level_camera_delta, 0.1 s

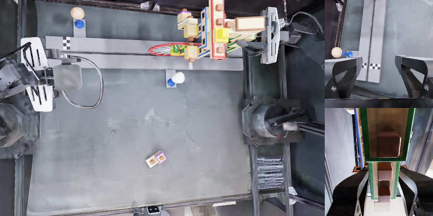R 371 556 247, -100 7 -5, 5 9 -99, 31. L -76 622 133, 50 81 31, 13 28 -95, 50. Camera 870, 27 96 7, 96 -27 0

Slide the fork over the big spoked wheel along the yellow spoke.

R501506502500500500469 L500500500500500500501
